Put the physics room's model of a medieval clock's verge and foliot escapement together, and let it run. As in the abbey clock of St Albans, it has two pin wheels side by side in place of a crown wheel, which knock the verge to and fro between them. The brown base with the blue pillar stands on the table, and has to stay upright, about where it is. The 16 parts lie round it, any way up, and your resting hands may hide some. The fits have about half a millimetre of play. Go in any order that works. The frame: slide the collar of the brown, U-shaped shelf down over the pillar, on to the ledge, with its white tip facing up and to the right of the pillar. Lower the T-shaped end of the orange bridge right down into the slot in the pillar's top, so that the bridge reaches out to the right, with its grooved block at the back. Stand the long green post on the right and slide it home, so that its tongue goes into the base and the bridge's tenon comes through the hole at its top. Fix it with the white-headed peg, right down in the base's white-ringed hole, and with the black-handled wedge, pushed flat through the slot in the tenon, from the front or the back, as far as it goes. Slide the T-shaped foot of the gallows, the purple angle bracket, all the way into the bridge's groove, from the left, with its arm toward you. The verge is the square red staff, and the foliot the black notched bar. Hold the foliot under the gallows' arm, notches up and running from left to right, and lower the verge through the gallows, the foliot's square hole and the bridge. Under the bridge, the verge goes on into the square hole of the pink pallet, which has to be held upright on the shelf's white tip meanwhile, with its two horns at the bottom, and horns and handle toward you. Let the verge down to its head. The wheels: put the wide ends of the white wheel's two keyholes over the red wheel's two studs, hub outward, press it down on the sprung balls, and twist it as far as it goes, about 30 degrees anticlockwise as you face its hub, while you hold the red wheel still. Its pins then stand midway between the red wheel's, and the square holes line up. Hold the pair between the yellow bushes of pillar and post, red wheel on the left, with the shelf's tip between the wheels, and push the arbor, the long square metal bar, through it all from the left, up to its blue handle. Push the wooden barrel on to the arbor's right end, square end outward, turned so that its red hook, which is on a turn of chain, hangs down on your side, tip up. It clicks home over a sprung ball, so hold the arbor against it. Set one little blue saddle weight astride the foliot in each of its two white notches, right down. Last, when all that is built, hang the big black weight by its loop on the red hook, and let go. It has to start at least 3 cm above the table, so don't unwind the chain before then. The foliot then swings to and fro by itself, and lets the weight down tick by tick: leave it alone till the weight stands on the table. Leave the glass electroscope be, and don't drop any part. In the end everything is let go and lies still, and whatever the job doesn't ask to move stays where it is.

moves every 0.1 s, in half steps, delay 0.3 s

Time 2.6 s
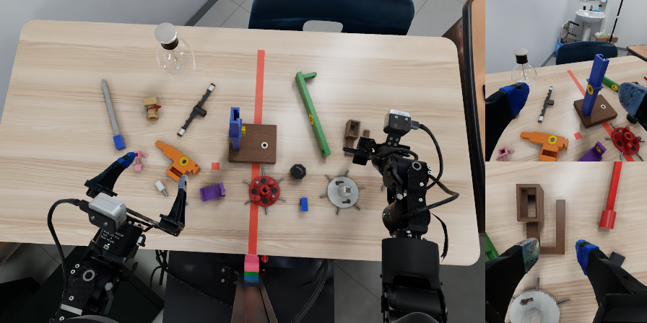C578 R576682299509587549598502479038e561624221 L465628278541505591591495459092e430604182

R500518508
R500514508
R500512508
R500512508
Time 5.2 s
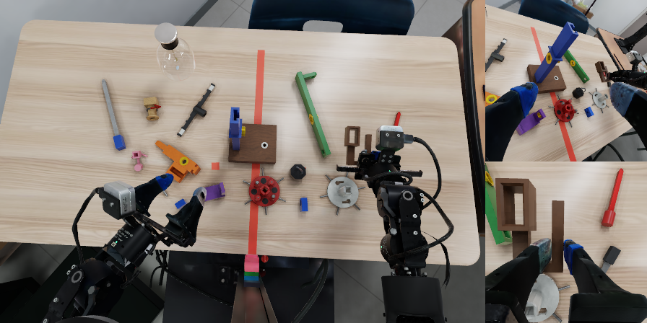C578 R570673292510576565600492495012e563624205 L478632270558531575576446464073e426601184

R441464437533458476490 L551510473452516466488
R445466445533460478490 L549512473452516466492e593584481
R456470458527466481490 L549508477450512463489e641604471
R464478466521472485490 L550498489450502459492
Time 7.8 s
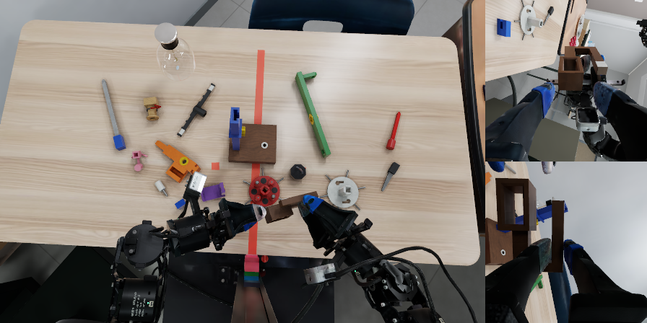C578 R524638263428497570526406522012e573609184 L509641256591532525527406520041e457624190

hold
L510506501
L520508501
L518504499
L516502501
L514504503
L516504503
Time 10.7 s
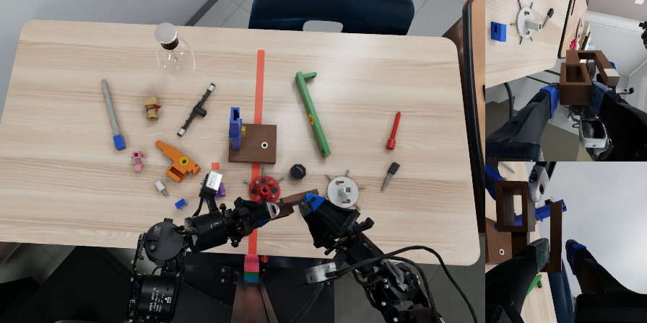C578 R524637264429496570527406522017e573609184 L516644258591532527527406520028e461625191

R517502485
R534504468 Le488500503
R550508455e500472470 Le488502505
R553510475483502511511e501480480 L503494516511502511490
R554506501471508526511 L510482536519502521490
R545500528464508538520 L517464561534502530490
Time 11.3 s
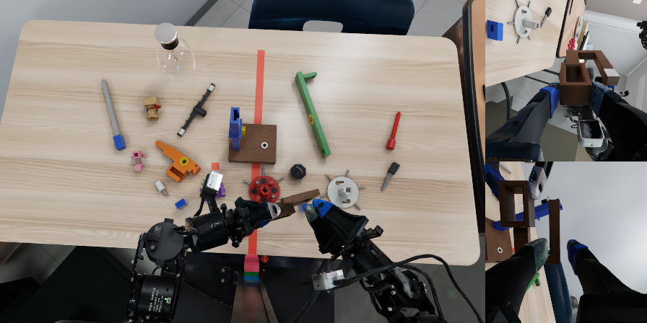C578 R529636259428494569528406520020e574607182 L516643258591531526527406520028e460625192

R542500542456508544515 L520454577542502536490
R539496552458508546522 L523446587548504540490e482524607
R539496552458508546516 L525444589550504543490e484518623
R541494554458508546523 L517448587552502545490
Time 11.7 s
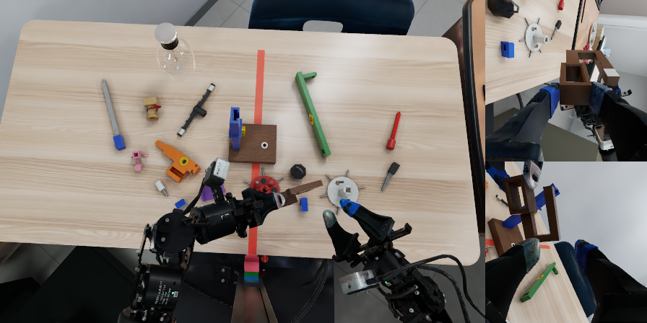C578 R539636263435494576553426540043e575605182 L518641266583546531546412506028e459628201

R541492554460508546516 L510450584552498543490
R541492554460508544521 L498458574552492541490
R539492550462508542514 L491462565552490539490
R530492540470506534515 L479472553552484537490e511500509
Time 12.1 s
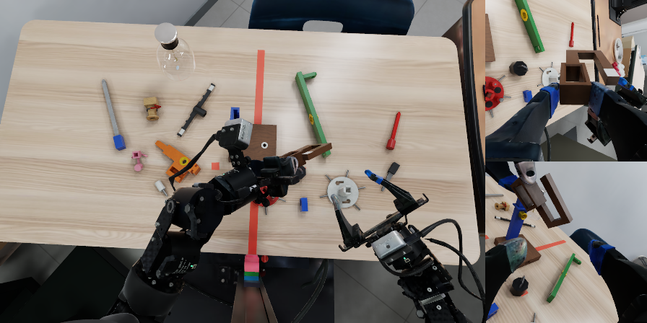C578 R546635272440495580575460553067e577606186 L521633281569556547569429483028e458630217

R526494535477506527509 L468478546554480533490e513504481
R515496519489502513505 L461488528547476526490
R506498508e519486513 L457500514545476524490
Re521482511 L444506511547472524490e494504430
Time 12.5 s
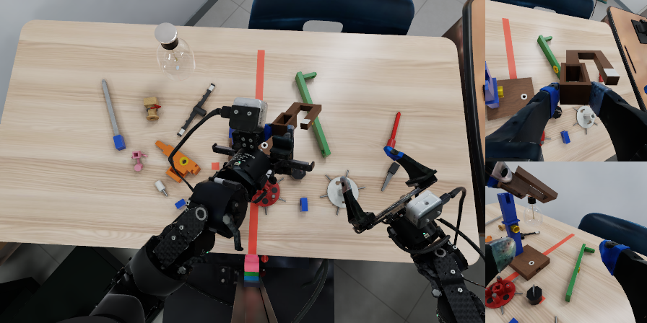C578 R552634281446499584584498554089e579607190 L516626294546550574588462471028e459630225

R498504498 L438514509547470524490e502502422
R500504498 L442522503539472518490
L448520503535476516490
L458520504527480515490e514496463
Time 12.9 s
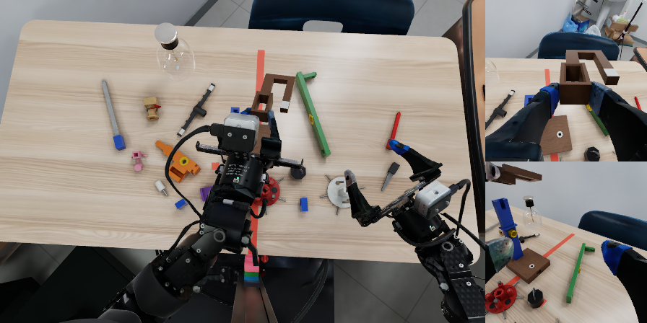C578 R554633282446500584584502554092e581605192 L504622300519519596598489482028e458630215

Re512488507 L470528504519486511490e524498469
Re513488509 L488536501506494504490
L498538500
L502522500
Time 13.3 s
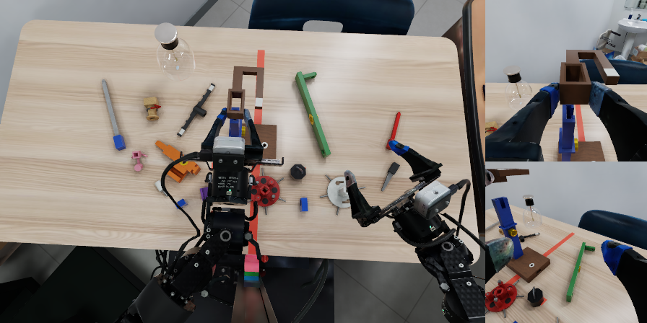C578 R554633282446500584584502554092e582605192 L496625301505499600600501495028e459630208

L502508500e508500494
hold
hold
hold
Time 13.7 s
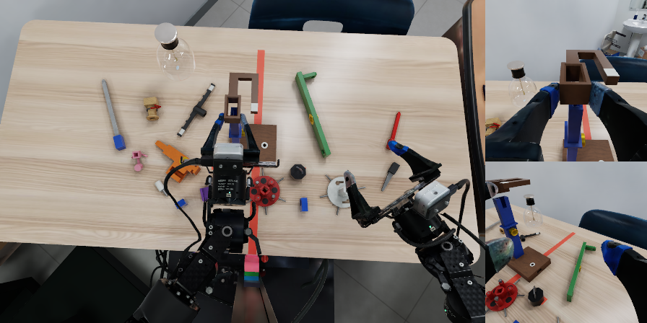C578 R554634282446501584584502554092e583604193 L496630301504499600600502496028e461630206

hold
hold
hold
L502506498
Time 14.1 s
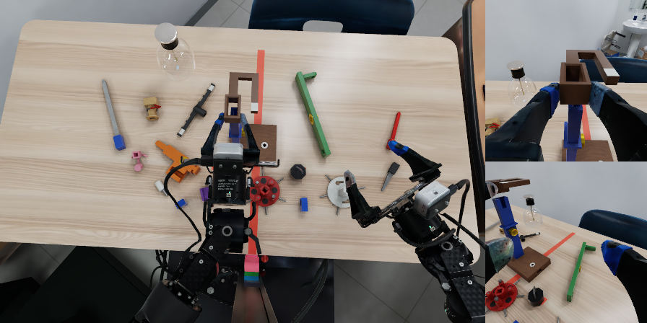C578 R554634282446501584584502554092e583604193 L495630301504499600600501496028e462630205

L502512498
L504516498498502498490
L504516498
L502514500
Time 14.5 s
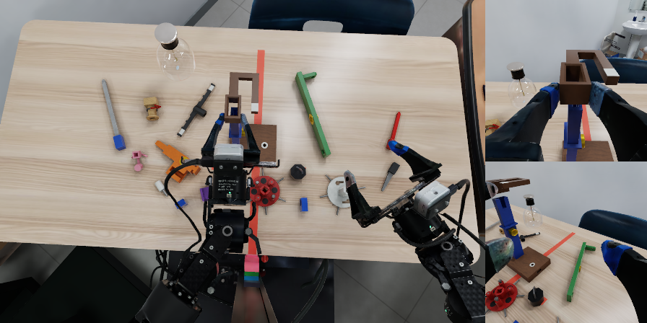C578 R554634282446501584584502554092e583604193 L496630301504498600600502496028e462630205

L500514500
L500514500498498498490
L498516500496498498490
L500514500
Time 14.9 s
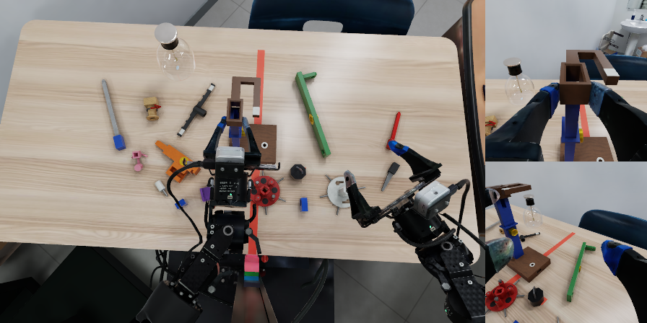C578 R554634282446501584584502554092e583604193 L496633301505499600600501495028e462630205

L500516500
L500522500
L500526500
L500530502496500500490
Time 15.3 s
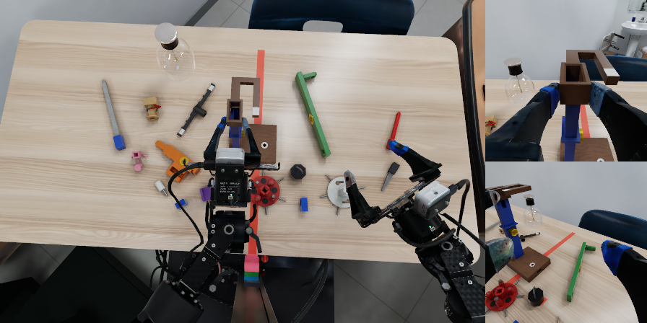C578 R554634282446501584584502554092e583604193 L496633301504497600600501496028e463630205

L500536502494502500490
L500542502488502499490
L500534500490500501490
L500516500
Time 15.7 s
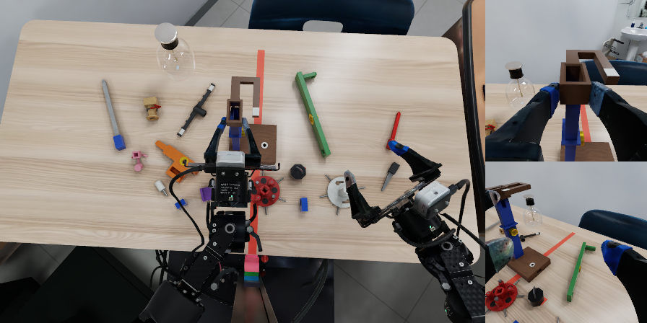C578 R554634282446501584584502554092e583604193 L496635301504494600600501496028e463630205

L500516500
L500518502
L500518502
L500518502
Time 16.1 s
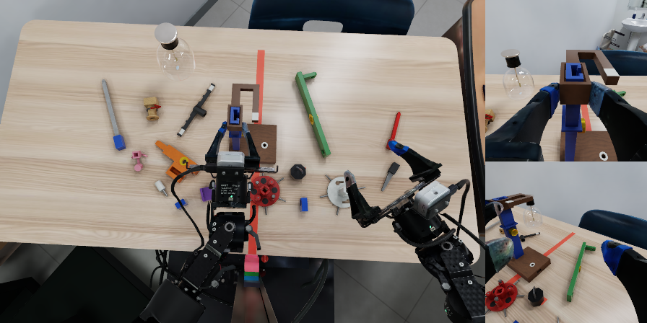C578 R554634282446501584584502554092e583604193 L496640301505499600600501495028e463630205

L500516500
L500516500
L500518500
L500518502
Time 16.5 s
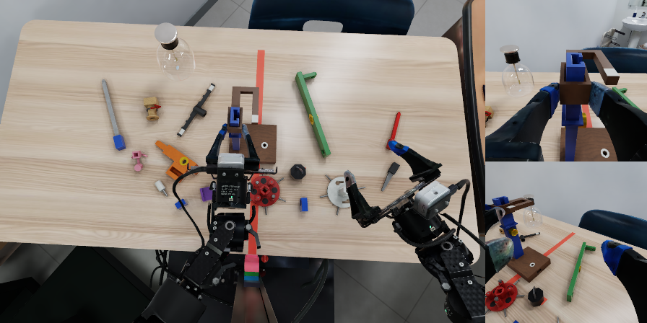C578 R554634282446501584584502554092e583604193 L496643301505499600600502495028e464630206

L500518502
L498516502
L500516500
L500516500
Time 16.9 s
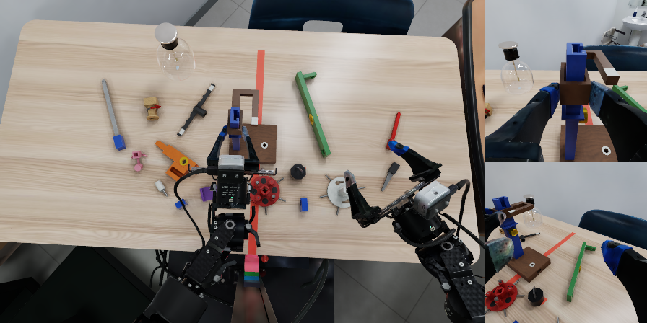C578 R554634282446501584584502554092e583604193 L496646301505499600600502495028e465630206

L498518502e495502512
L498518502e493502512
L500518502
L500520500
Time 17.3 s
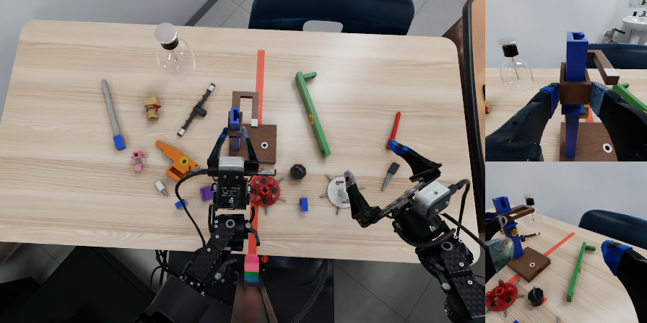C578 R554634282446501584584502554092e583604193 L496649301504499600600500496028e465630207

L500516500
L498512500
L498508502
L500506502
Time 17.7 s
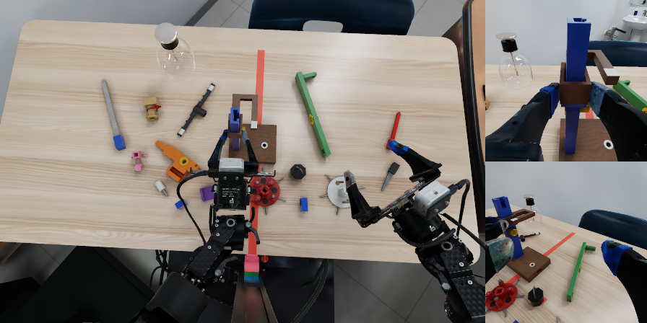C578 R554634282446501584584502554092e583604193 L496651301504499600600501496028e465630208

L500506500
L498508500
L498508500
L500506502
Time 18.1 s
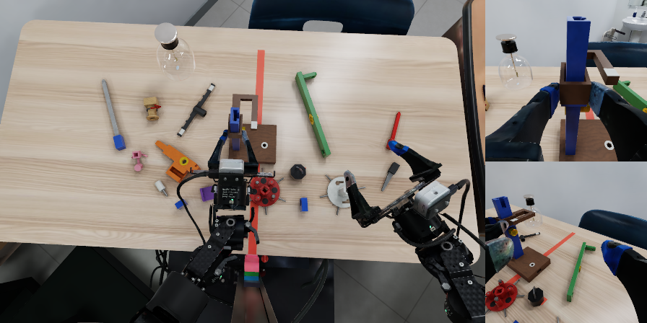C578 R554634282446501584584502554092e583604193 L496651301505498600600501495028e465630209

L500506500
L498506500
L498506500
L500502500500500500514
L500500500
hold
L502488500506500500492
L502488500506500500495
L502488502
L500490502
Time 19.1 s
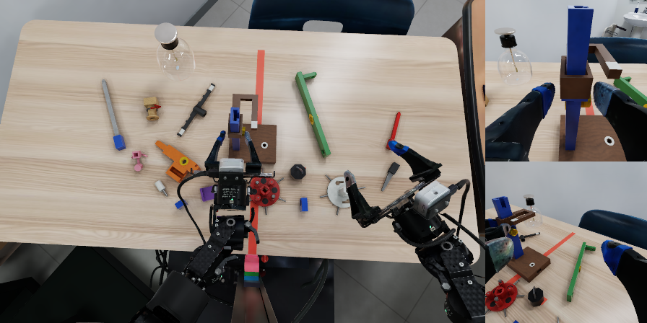C578 R554634282446501584584502554092e583604193 L496653300504501600600501496039e465630209

L500492500
L500496500
hold
L499498488
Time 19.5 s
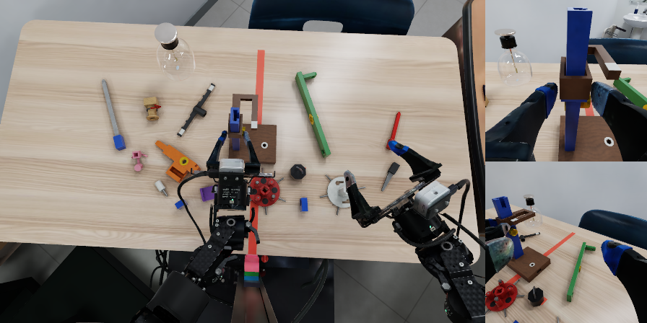C578 R554634282446501584584502554092e583604193 L496653300504500600600501496035e465630209

L499498474
L496502452498502502500
L495508434
L467530442480514505507
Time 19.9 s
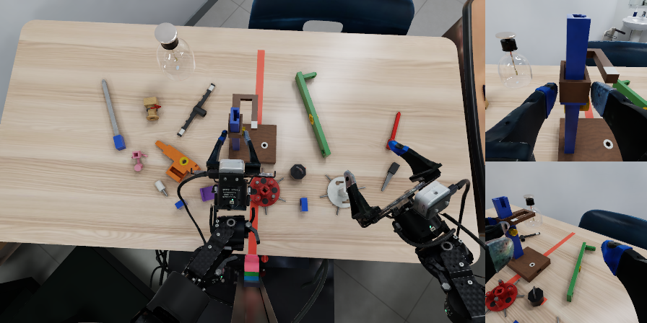C578 R554634282446501584584502554092e583604193 L496651300504498600600501496035e465630207

L442550457464526508507
L408560471457534512510
L397566475451538515507
L389564480449540519511
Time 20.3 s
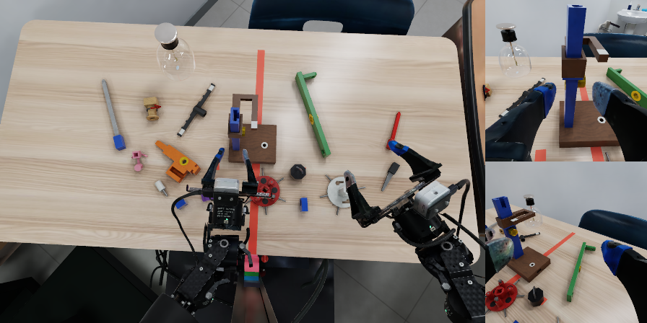C578 R554634282446501584584502554092e583604193 L494654290511506599599500489040e458628200

L391560482451542519507
L393556486455540516510
L393558490455536516506
L408544499465528516507
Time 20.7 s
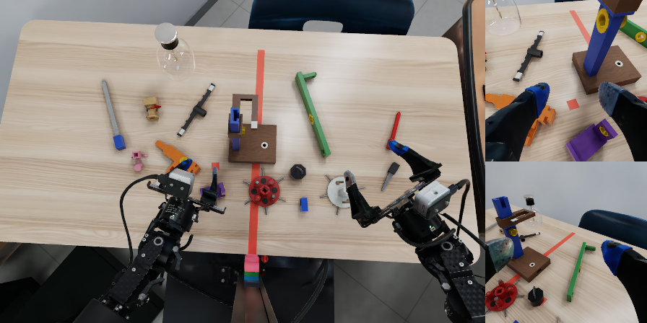C578 R554634282446501584584502554092e583604193 L477667285536541584593496463053e436620200

L424530506475520513500
L458514506488510507500
L480504507
hold
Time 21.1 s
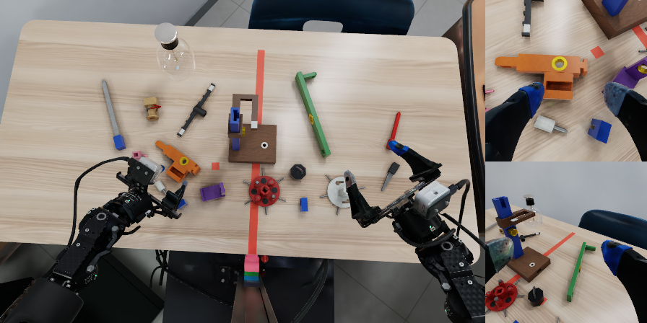C578 R554634282446501584584502554092e583604193 L461678281549565557582488444063e424613208

hold
hold
hold
hold
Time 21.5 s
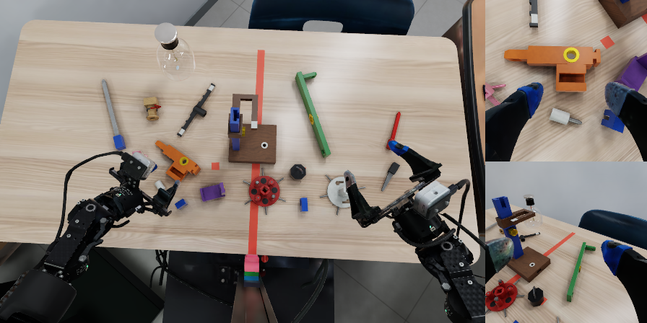C578 R554634282446501584584502554092e583604193 L457679282549568554580488442064e423613211

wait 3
L508514504
L513528509
L516526509
L519520511
L514518509
L512516507
L512514505
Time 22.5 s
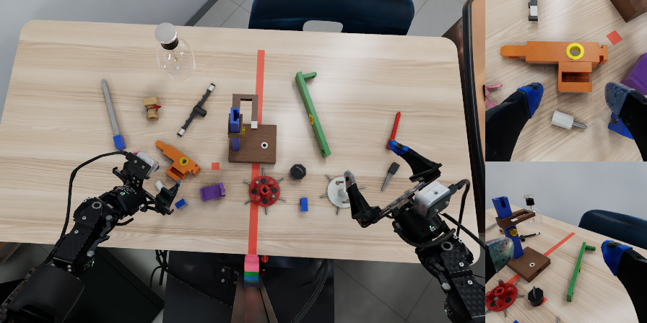C578 R554634282446501584584502554092e583604193 L457683283548569553581489442064e425615213

L510512505
L512514505
L512514505
L510510505
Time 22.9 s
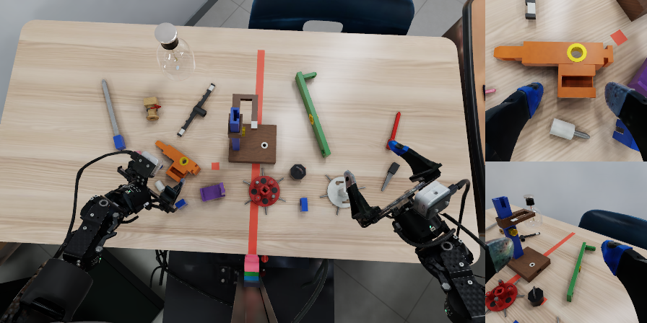C578 R554634282446501584584502554092e583604193 L459686284548569554581489442064e427617214

L508504504500500500460e499498510
L506500502500500500460e496496506
L504500500500502500460
L500498502502500500461
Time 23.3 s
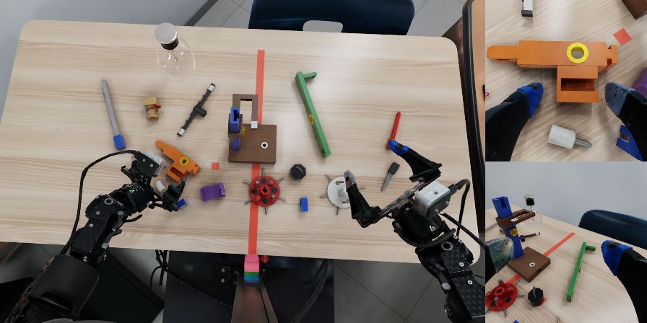C578 R554634282446501584584502554092e583604193 L460689285549569554581488442057e429618216

L500498502502500500461
L502500500500500500461
hold
hold
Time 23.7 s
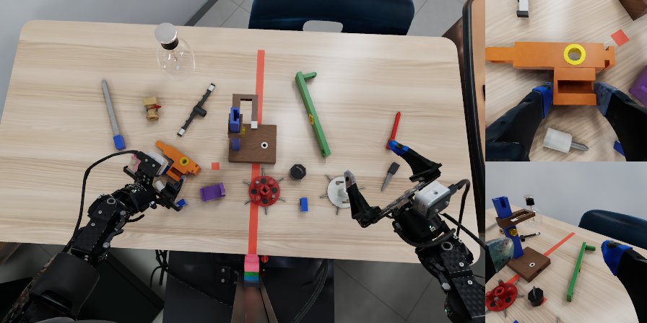C578 R554634282446501584584502554092e583604193 L461689285549569553580488442040e429618216

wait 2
R490500497512490493500 L496480496
R480498493523482487500 L490460495
R472500491533474478490 L489440491
R466498492539468474490 L493434484502504500490
R466498494543466474487 L519426473508516498490
R464496494545464474492 L536422468512522495490
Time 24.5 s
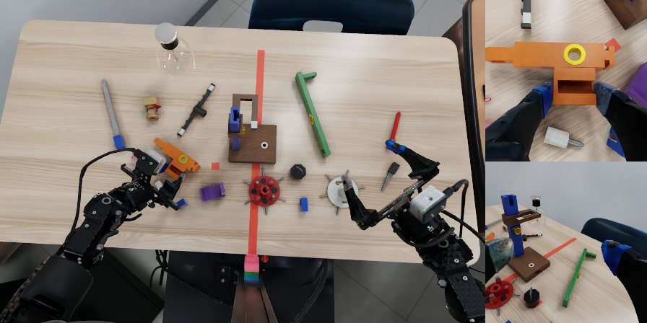C578 R551633281438496578578488561090e583605196 L461683285549568554581488442040e426616215

R464496494545464474489 L560416461514528491490
R464494494545464472492 L570412458516532491490
R464496494545464472489 L580416454517538489490
R462496494547464474492 L584420452519540489490
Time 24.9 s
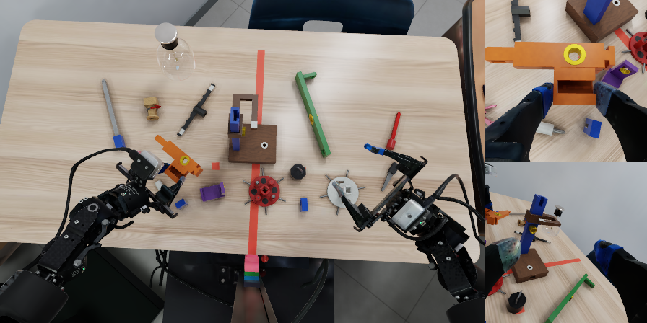C578 R543633277416489554552450570074e582609204 L467666280559562552572490431040e419607211

R460494494547464474488 L591430449521542487490
R460494492547462474492 L599438447521544485490
R460492492547462474489 L596454451519540485490
R462494492547464472492e506486544 L590460461521536483490
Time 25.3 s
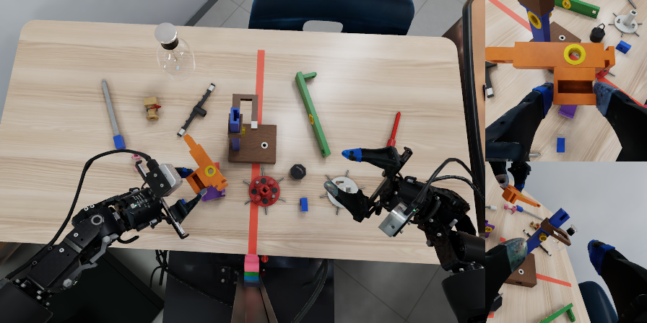C578 R536633275405494531525425561062e582610212 L482652273573552543554495416040e416603210

R459494490547462472488e508480542 L573470470517528487490
R461496488546460470492 L559474477511520489490
R462494492547462472489 L534482490508510492490
R462492492547462472492 L514490497502504494490e495496518
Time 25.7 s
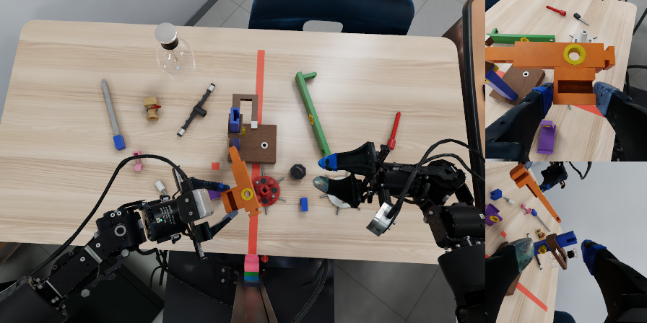C578 R528633272400507505495407536048e582609220 L498645263586542528529504404040e418606211

R455498490539468478491 L504496500e489488521
R447500489533472484495e500486530
R445510485518484491500e497492522 L498498504
R449514485506492496500
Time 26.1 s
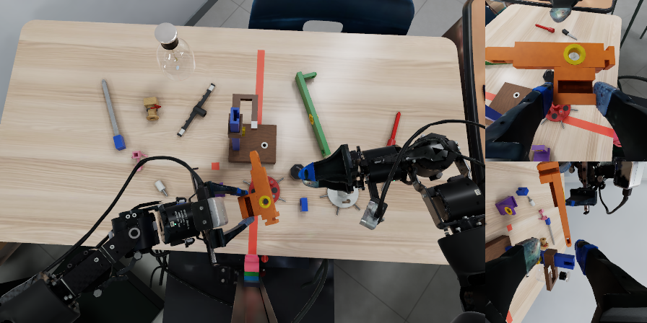C578 R521634270407533485467406498033e582606227 L505643260590537523522506403040e420609212

R471512487
R486504491
R496502496
R496502496
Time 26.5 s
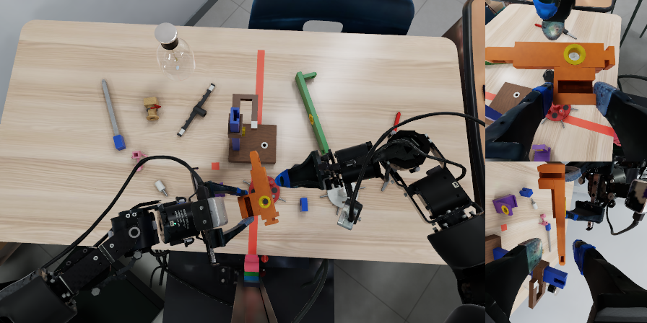C578 R512636268409538482464407488032e582606230 L504642261590537523522506403040e419608214

R496502496
R496502496
hold
hold
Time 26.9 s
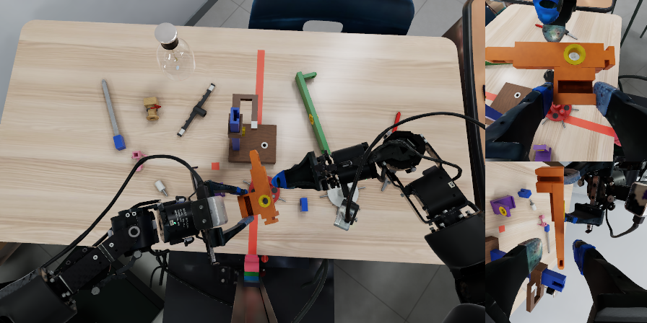C578 R512636268409538481464407488031e581606230 L504642261590537523522506403040e419608214

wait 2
R490502497
R482504495500500498500
R484504495
R488504497
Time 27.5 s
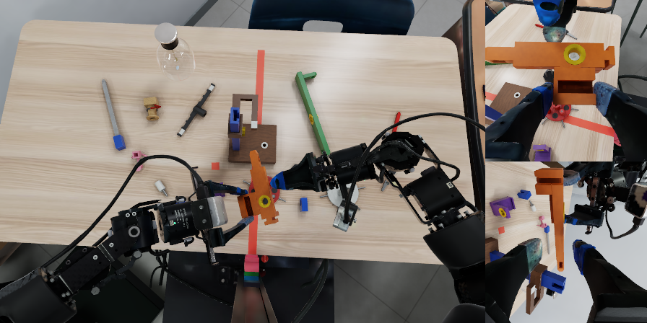C578 R512636268409538481464407488031e581606230 L504642261590537523522506403040e419608214

R488506497
R488504497
R488504497
R488504497e500496508
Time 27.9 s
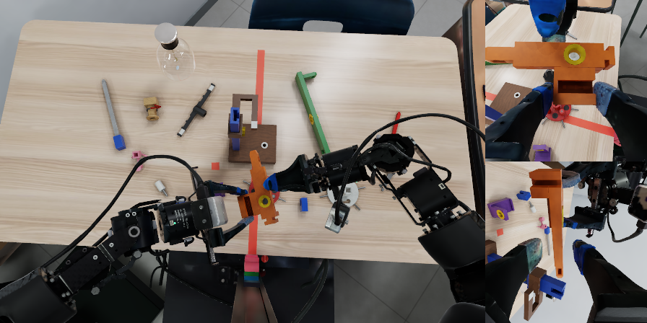C578 R509637267410539481463408488031e580607230 L504642261590537523522506403040e419608214

R488506497e500496508
R494500498500498500469
R500496504502500500469
R500496504502500500483
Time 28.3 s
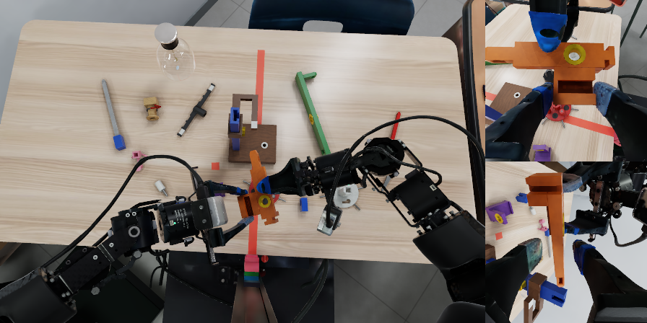C578 R506639266410539481463408489031e580608231 L504642261590537523522506403040e419608214

R502498504502500500491
R502498504502500500491
R502498504502500500491
R502498504
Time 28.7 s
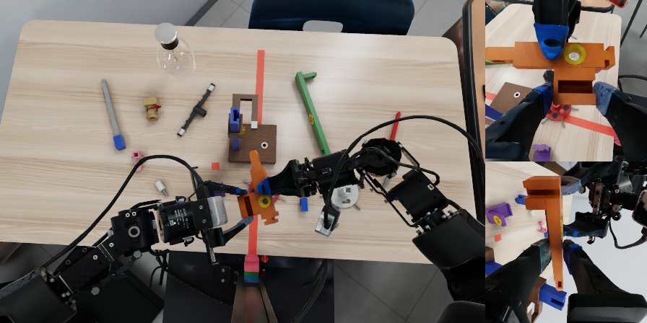C578 R505639266410538480463408489010e580607231 L504642261590537523522506403040e419608214

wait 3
L500502500500500500514
L500500500
L500500500500500500505
L500500500500500500494
L500502500500500500504
L500502500500500500505e496494508
